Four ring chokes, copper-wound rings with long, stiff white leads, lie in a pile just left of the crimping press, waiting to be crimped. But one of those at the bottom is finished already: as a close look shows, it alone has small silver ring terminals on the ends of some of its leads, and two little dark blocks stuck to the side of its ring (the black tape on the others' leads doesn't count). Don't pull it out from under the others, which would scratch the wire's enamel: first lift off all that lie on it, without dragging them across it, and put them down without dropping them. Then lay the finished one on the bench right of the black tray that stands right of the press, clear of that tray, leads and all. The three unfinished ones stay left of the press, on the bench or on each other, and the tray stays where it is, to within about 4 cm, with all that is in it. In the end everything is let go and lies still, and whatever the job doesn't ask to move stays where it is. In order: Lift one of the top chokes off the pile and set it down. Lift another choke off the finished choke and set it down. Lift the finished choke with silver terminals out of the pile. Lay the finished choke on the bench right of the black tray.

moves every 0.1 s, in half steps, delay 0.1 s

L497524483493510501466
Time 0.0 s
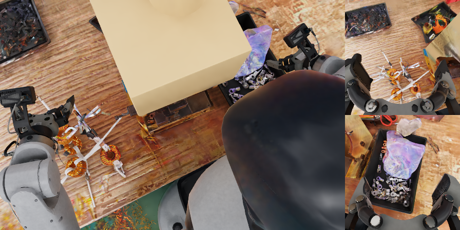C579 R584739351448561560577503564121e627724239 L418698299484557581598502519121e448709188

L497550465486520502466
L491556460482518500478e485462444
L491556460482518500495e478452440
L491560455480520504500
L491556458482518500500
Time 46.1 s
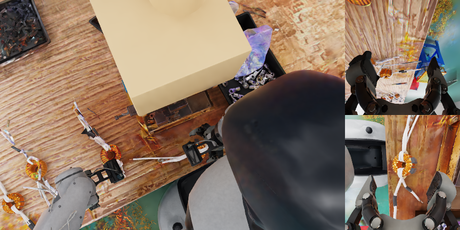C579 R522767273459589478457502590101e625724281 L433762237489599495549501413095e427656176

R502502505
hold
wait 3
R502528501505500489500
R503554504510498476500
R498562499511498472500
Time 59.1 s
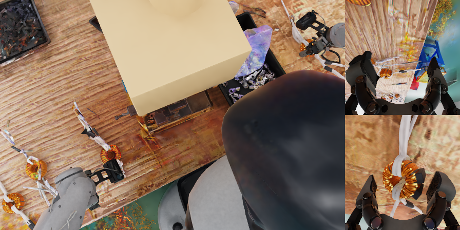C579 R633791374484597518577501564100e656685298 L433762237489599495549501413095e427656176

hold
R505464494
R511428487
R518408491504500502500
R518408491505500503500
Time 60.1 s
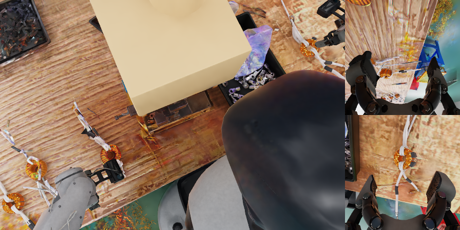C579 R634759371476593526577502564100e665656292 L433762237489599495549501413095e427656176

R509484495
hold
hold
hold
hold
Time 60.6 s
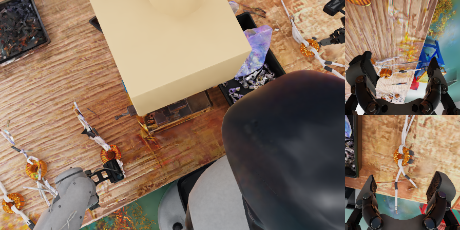C579 R636754371476593528577501564100e665650290 L433762237489599495549501413095e427656176

hold
hold
hold
hold
hold
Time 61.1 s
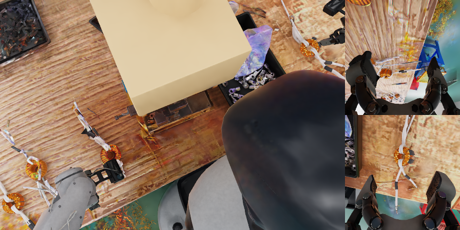C579 R636754371476593528577501564100e665650290 L433762237489599495549501413095e427656176

hold
hold
hold
hold
hold
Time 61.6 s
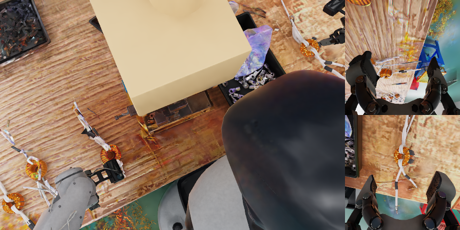C579 R636754371476593528577501564100e665650290 L433762237489599495549501413095e427656176

done
